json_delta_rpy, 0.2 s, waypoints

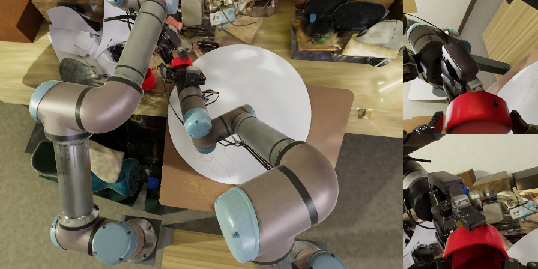R 611 191 257, 88 35 -33, 24 -91 -33, 54. L 611 190 265, -61 -67 -41, 13 43 -89, 88. Camera 82 0 982, 35 11 -93, 13 -99 -7

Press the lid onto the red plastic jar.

{"right": {"position": {"x": -0.2, "y": 0.0, "z": 0.1}, "rotation": {"roll": 0.0, "pitch": 0.1, "yaw": 0.0}, "grip": 1.00}, "left": {"position": {"x": -0.1, "y": -0.4, "z": -0.2}, "rotation": {"roll": -0.1, "pitch": 0.0, "yaw": 0.0}, "grip": 0.54}}
